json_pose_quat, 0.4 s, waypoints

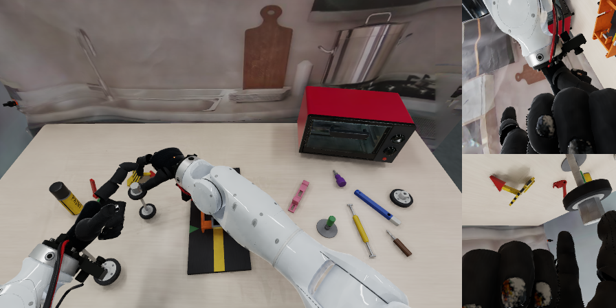R 495 230 169, -32 80 -50, -93 -38 0, 35, tips -12 -134 194, -4 -181 191, -4 -127 90, 6 -125 86, 10 -127 69. L 351 168 290, 11 -97 22, 97 6 -24, 91, tips -76 100 183, -70 219 183, -11 134 94, -1 132 79, 10 126 67. Camera 93 -15 699, 68 1 -73, 0 -100 -2
{"right": {"position": [0.495, 0.230, 0.169], "rotation": [0.280, -0.718, 0.483, 0.414], "gripper": 0.035, "thumb": [-0.012, -0.134, 0.194], "index": [-0.004, -0.181, 0.191], "middle": [-0.004, -0.127, 0.090], "ring": [0.006, -0.125, 0.086], "little": [0.010, -0.127, 0.069]}, "left": {"position": [0.351, 0.168, 0.290], "rotation": [0.515, 0.355, 0.514, -0.587], "gripper": 0.091, "thumb": [-0.076, 0.100, 0.183], "index": [-0.070, 0.219, 0.183], "middle": [-0.011, 0.134, 0.094], "ring": [-0.001, 0.132, 0.079], "little": [0.010, 0.126, 0.067]}}

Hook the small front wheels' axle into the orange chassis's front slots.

{"right": {"position": [0.483, 0.254, 0.154], "rotation": [0.280, -0.717, 0.484, 0.416], "gripper": 0.034}, "left": {"rotation": [0.515, 0.355, 0.515, -0.587]}}
